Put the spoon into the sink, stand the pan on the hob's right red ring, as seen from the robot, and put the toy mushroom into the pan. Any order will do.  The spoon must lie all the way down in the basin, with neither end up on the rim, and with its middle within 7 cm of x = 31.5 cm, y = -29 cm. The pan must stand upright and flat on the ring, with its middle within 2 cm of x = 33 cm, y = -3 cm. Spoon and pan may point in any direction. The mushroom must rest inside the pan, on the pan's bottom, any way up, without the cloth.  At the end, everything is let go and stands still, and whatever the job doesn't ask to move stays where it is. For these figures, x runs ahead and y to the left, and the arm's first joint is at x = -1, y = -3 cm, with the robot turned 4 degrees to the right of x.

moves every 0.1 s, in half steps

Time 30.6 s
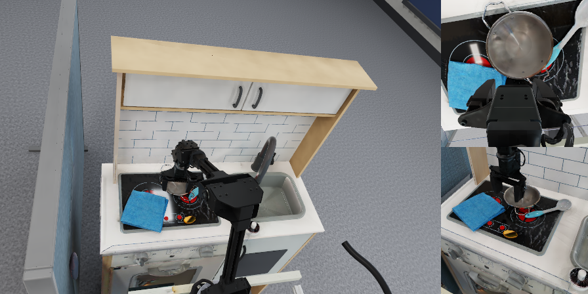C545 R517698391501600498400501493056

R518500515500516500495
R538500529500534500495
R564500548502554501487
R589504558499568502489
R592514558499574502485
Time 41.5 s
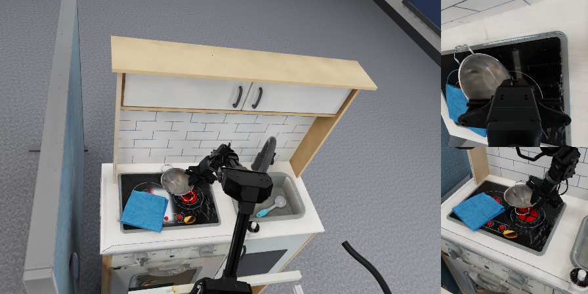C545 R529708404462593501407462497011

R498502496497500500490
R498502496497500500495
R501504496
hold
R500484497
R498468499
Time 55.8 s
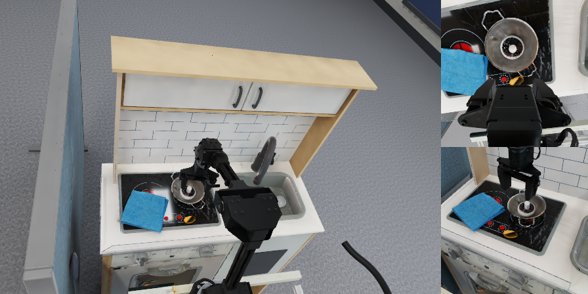C545 R528688387499600500400499495056

done
